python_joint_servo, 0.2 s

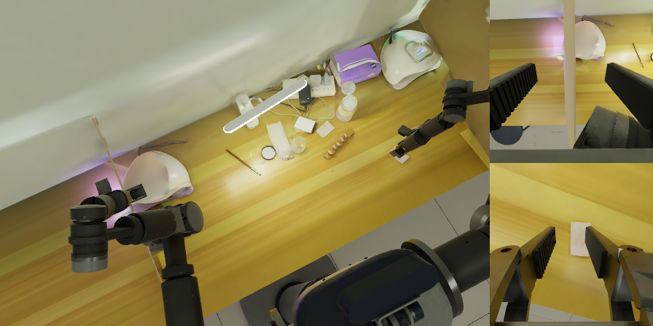R joints 30 50 -65 -108 99 37 32, 345 -457 66, 10 6 -99, 35 -94 -2, 36. L joints 0 105 63 100 75 -148 -112, 462 384 423, 30 2 -95, -1 -100 -2, 75. Camera 133 202 1429, 27 -12 -95, -43 -90 -1
right.servo_j([0.515, 0.865, -1.127, -1.887, 1.729, 0.640, 0.558])
right.gripper.move(0.036)
left.servo_j([-0.005, 1.832, 1.100, 1.752, 1.315, -2.581, -1.950])
left.gripper.move(0.075)

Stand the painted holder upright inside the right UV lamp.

right.servo_j([0.470, 0.849, -1.158, -1.852, 1.672, 0.484, 0.510])
right.gripper.move(0.038)
left.servo_j([-0.004, 1.837, 1.103, 1.751, 1.316, -2.582, -1.953])
